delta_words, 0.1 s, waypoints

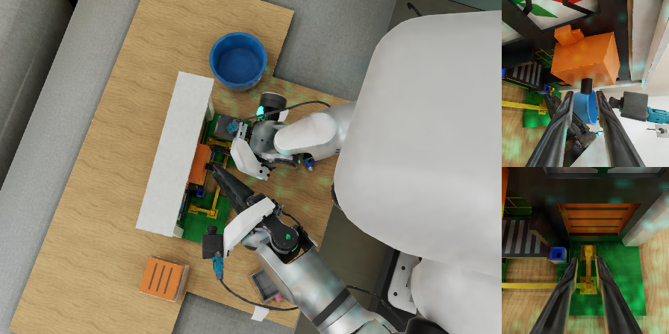R -49 909 212, -73 66 18, 23 -1 97, 17. L -48 834 141, -63 22 74, 7 -94 34, 22. Camera 955, 0 98 18, 100 0 0

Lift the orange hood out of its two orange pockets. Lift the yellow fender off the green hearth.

R left 1 down 6 away 1 tipnear 1 close 1 L left 4 away 5 tipleft 1 close 1
